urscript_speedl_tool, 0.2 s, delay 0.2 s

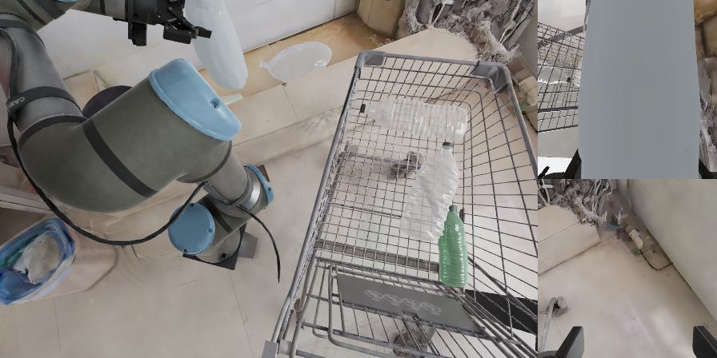R 800 516 201, 11 88 46, 98 -1 -21, 88. L -205 597 550, 87 49 8, -10 3 99, 79. Camera 1360, -11 96 26, 99 11 0

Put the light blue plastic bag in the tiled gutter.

speedl(in_tool([0.000, 0.000, 0.000, 0.00, 0.00, 0.00]), a=5) # right
rq_move(0) # right
speedl(in_tool([0.309, 0.179, -0.077, -0.07, 0.00, -0.05]), a=5) # left
rq_move(131) # left
